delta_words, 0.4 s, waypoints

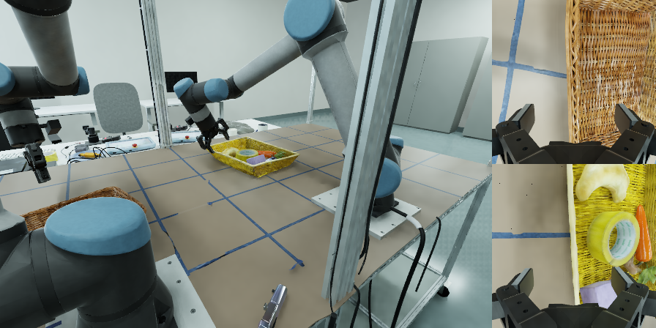R -112 310 974, 39 87 31, 67 -50 54, 82. L -581 299 607, 27 93 -24, 70 -36 -61, 83. Camera 440, 0 38 93, 100 0 0

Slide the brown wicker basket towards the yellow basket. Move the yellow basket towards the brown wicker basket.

R right 44 down 62 away 22 ccw 3 close 42 L right 19 down 69 near 21 ccw 1 close 43
